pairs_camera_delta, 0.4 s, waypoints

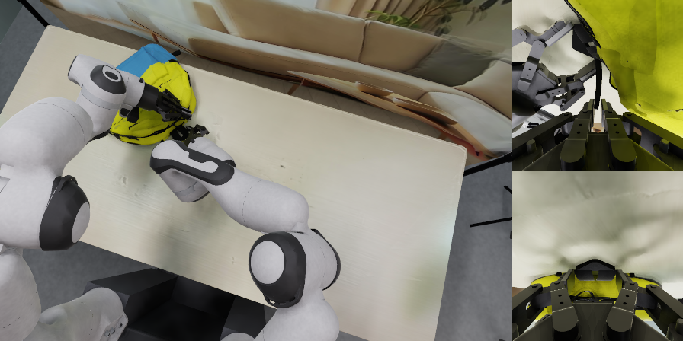R -251 -119 1040, -53 -38 76, -72 67 -17, 55. L -230 -186 995, 74 26 62, -18 -81 56, 9. Camera 1003, 0 -24 -97

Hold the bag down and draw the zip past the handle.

R: grip=-40 | L: position x=+27 y=-10 z=+4 rotation rx=+0.4 ry=+0.8 rz=+3.5 grip=-9
